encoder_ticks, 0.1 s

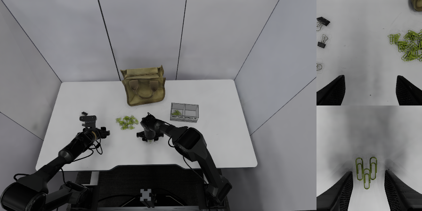R joints 46 128 -86 0 53 46, 288 -5 14, -1 -1 -100, -1 -100 1, 38. L joints -21 69 -33 33 27 -49, 285 256 154, 58 4 -82, 6 -100 0, 59. Camera -92 -46 1030, 51 0 -86, -1 -100 0
2567,3508,1071,2043,2656,2576,38,1810,2838,1677,2424,2353,1488,59

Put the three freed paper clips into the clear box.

2570,3507,1081,2037,2639,2573,37,1810,2838,1677,2424,2353,1488,60
